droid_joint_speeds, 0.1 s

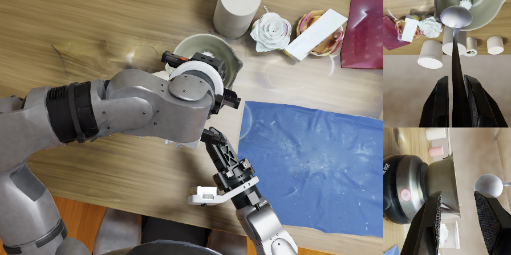R joints 3 -36 36 -25 -60 1 -9, 243 -19 122, 76 65 -2, 12 -11 99, 30. L joints -124 52 -85 -5 11 -24 -70, 319 12 272, 58 -16 -80, 14 99 -9, 13. Camera 141 33 870, 14 -2 -99, 21 -98 5

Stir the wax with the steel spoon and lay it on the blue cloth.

[0.07, -0.14, -0.13, 0.01, 0.16, -0.10, -0.11, 0.63, 0.00, 0.04, 0.03, -0.05, -0.02, 0.04, 0.02, 1.00]
